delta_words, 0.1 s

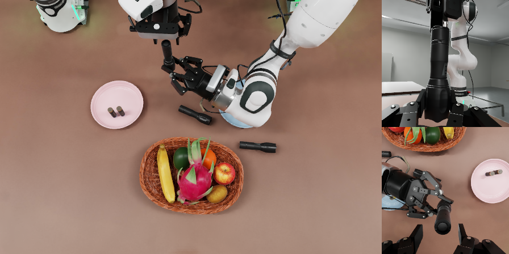R -79 691 496, 0 100 1, -100 0 5, 57. L -84 808 493, -85 -28 44, 46 1 89, 38. Camera 1050, -2 94 33, 100 2 0

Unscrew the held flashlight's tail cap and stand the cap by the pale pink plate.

R left 3 down 13 near 1 tipnear 1 open 1 L right 0 tipaway 0 close 38
